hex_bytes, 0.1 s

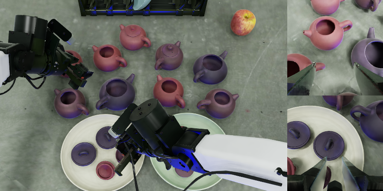R -41 672 295, -54 74 40, 57 -3 82, 21. L -150 637 473, 48 75 46, 70 -2 -71, 54. Camera 724, 1 85 52, 100 -1 0

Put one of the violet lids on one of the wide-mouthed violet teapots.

7EC7E280F7F6813805C5A7EF7F77F28087FF7F6615
